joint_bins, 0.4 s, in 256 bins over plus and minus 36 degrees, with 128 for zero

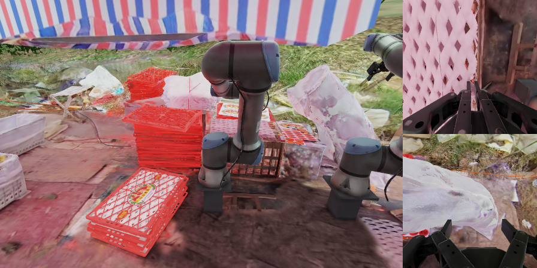R joints -110 -66 -105 -70 100 -18, 372 -537 618, 50 0 -87, 0 -100 0, 87. L joints -96 -67 -137 -63 92 83, 294 160 329, 7 3 -100, -100 -1 -7, 9. Camera -866 293 791, 92 8 -39, 9 -100 0

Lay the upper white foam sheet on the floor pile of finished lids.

128 128 128 128 128 128 255 128 117 185 82 128 128 0
